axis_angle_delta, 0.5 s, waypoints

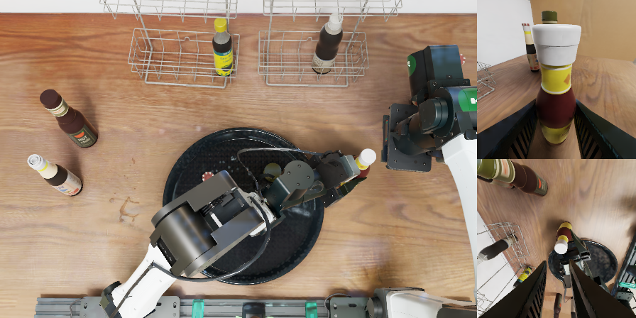R 284 -232 243, 20 0 -98, -97 10 -20, 33. L 291 -213 93, 37 -91 -19, -93 -38 0, 48. Camera 28 30 896, 34 1 -94, 0 -100 0

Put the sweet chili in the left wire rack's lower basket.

right position: -2.3 -5.2 2.3; rotation: -0.38 -0.37 0.85 33.4
left position: 0.8 1.7 8.9; rotation: -0.75 -0.59 0.31 2.8; gripper: 0.3
